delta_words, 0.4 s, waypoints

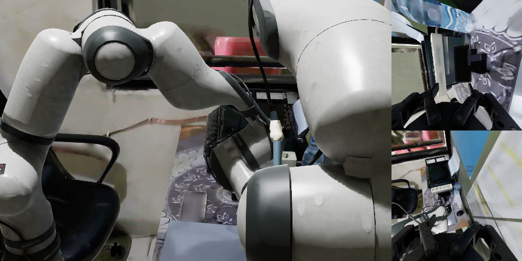R 242 271 845, 17 89 43, 94 -1 -34, 89. L 149 714 1070, 5 49 87, -9 87 -48, 82. Camera 828, 0 45 89, 100 0 0

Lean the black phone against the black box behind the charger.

R right 0 tipaway 0 open 1 L left 8 down 2 near 2 tipaway 1 tipleft 1 close 1
